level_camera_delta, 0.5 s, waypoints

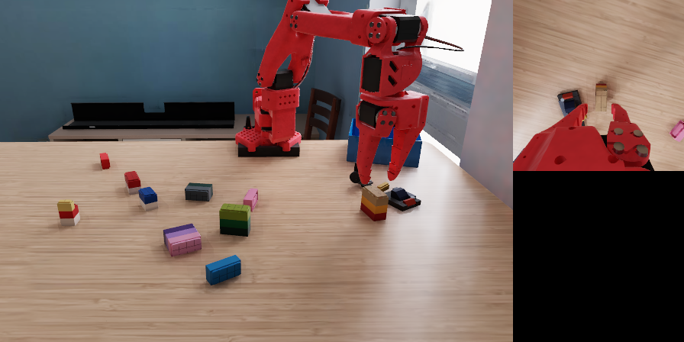R 141 183 438, 1 100 -1, -96 1 -28, 28. Camera 238, 0 38 92, 100 0 0

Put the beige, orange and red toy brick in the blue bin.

R492524498500503500492
